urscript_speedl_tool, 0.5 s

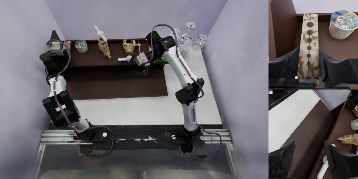R 1 674 478, -83 44 -34, -53 -47 70, 74. L -427 735 613, -6 22 97, 100 4 5, 44. Camera 971, 1 89 46, 100 -2 0

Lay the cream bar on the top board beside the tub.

speedl(in_tool([0.000, 0.000, 0.000, 0.00, 0.00, 0.00]), a=5) # right
rq_move(36) # right
speedl(in_tool([0.000, 0.000, 0.000, 0.00, 0.00, 0.00]), a=5) # left
rq_move(255) # left
